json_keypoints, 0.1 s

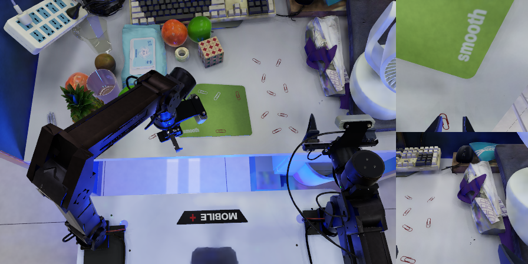R 238 -300 121, 97 0 -24, 0 -100 -2, 88. L 256 111 43, 0 4 -100, -94 -34 -1, 19. Camera -31 36 871, 32 -1 -95, -6 -100 -1
{"right": {"points": [121.8, -300.4, 149.5, 238.5, -246.5, 121.9, 238.1, -354.2, 119.8]}, "left": {"points": [256.6, 106.5, 162.8, 237.9, 104.4, 42.7, 274.5, 117.6, 43.1]}}

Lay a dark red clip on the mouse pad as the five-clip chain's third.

{"right": {"points": [121.8, -300.4, 149.5, 238.6, -246.4, 122.0, 238.1, -354.2, 119.9]}, "left": {"points": [256.1, 121.5, 159.5, 238.1, 118.5, 39.3, 274.2, 135.4, 40.1]}}
